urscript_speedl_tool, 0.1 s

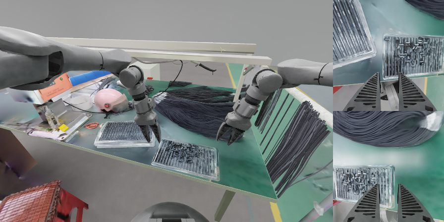R 291 496 493, -22 97 6, 94 23 -27, 50. L -63 496 498, 21 98 -5, 94 -21 -27, 49. Base. Camera 617, 0 54 84, 100 0 0

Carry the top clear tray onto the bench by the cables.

speedl(in_tool([0.006, 0.017, 0.002, -0.05, 0.00, 0.03]), a=5) # right
rq_move(148) # right
speedl(in_tool([-0.004, -0.012, 0.005, 0.02, -0.01, 0.00]), a=5) # left
rq_move(149) # left
set_base([0.000, 0.000, 0.00])
